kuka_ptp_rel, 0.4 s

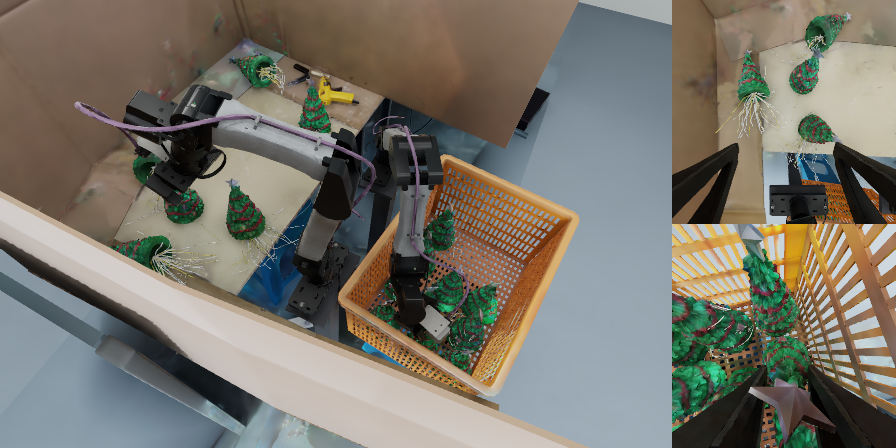R joints 119 140 73 3 -22 -35, -287 178 -94, -53 19 -83, 35 94 -1, 37. L joints 14 76 90 -79 6 12, 278 259 301, 44 -1 -90, 1 -100 1, 90. Camera -235 586 968, 24 -48 -85, -89 -45 0

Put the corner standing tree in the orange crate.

R: PTP_REL {A1 0.08, A2 -0.05, A3 -0.03, A4 -0.05, A5 0.09, A6 0.06}
R: GRIP(0.0)
